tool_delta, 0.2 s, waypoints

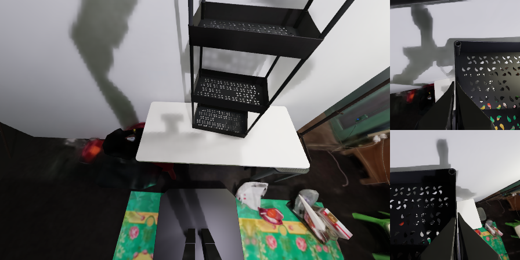R 328 -115 423, 14 75 65, 98 1 -22, 3. L 3 -126 493, 16 71 69, 97 0 -23, 3. Base. Camera 685, 0 87 50, 100 0 0

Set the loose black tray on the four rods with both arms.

R496500503500500500497 L497499504500500499497 B500500500
